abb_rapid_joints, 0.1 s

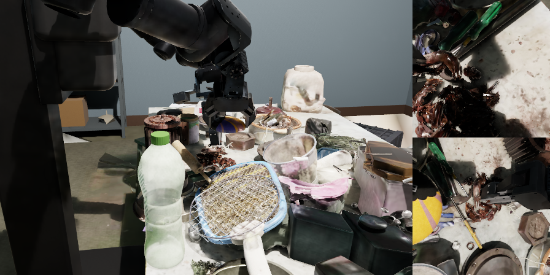R joints -12 -87 34 -126 -33 28 45, 334 -281 202, 9 50 -86, 98 -17 0, 87. L joints -48 12 -74 -81 -63 -50 -51, 338 -123 99, 1 -41 -91, 47 81 -36, 14. Camera 133 -1102 476, 16 92 -34, 99 -17 1
T_ROB_R: MoveAbsJ [-12.0,-86.8,34.4,-125.7,-33.5,28.0,44.8], vmax, fine, tool0;
T_ROB_R: g_MoveTo 86.9;
T_ROB_L: MoveAbsJ [-47.9,12.5,-73.6,-81.0,-63.4,-50.2,-50.9], vmax, fine, tool0;
T_ROB_L: g_MoveTo 14.0;

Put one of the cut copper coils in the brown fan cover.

T_ROB_R: g_MoveTo 46.1;
T_ROB_L: MoveAbsJ [-49.6,13.7,-74.1,-83.3,-60.4,-49.5,-53.2], vmax, fine, tool0;
T_ROB_L: g_MoveTo 7.4;
